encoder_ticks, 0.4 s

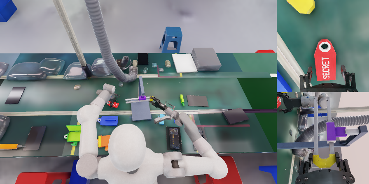R joints 1 68 -12 -113 -24 -24 0, 466 -157 267, 65 76 -1, 1 1 100, 54. L joints -92 5 135 -33 141 2 69, 577 170 24, 0 0 -100, 94 -33 1, 70. Camera -97 -16 1244, 55 -3 -84, -4 -100 2
2057,2822,1911,763,1780,1775,2042,54,1004,2107,3581,1677,3647,2075,2837,70

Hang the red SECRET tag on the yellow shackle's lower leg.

2057,2822,1911,763,1780,1775,2042,13,1016,2101,3593,1686,3643,2077,2826,29
